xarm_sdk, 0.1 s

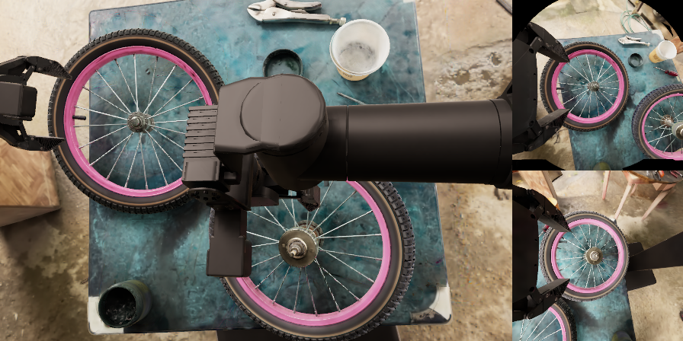R 338 -22 220, -22 -22 -95, 16 95 -25, 108. L 586 318 203, 9 -33 -94, -92 33 -21, 108. Camera 294 -57 854, 17 9 -98, -17 -98 -12
right.set_servo_cartesian([338.2, -22.2, 220.4, -165.0, -10.2, 167.5])
right.set_gripper_position(850)
left.set_servo_cartesian([585.6, 318.5, 202.6, -167.6, -15.7, -113.4])
left.set_gripper_position(850)

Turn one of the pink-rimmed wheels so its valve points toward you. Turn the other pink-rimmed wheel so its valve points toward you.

right.set_servo_cartesian([338.2, -22.6, 220.0, -165.0, -10.3, 167.5])
left.set_servo_cartesian([586.7, 316.7, 203.1, -167.2, -15.9, -113.4])
